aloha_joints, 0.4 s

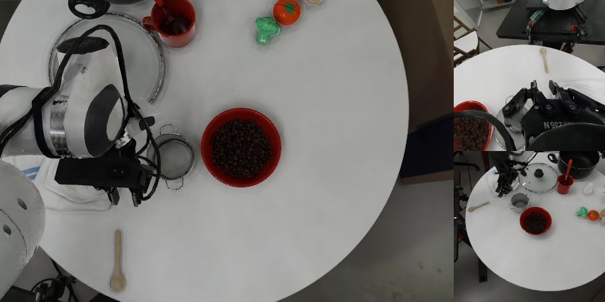R joints 1 32 3 -113 -14 107 2, 434 -11 85, -60 -23 -77, -23 97 -11, 35. Camera 478 -192 979, 12 3 -99, 30 -95 1
[0.013, 0.566, 0.059, -1.971, -0.244, 1.860, 0.038, 0.41]

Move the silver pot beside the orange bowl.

[-0.036, 0.380, 0.056, -2.193, -0.171, 2.247, 0.120, 0.40]
